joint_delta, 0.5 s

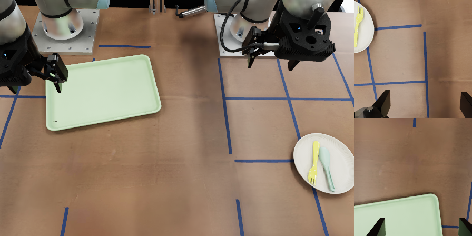R joints 89 -90 97 -99 -91 -4, 498 -255 298, 0 -3 -100, 6 -100 3, 87. L joints -88 -87 -95 -92 91 6, 455 259 339, -6 1 -100, -8 -100 0, 88. Camera 857 17 801, -50 6 -87, 2 100 5

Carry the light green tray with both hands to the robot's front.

R362434787283516308500
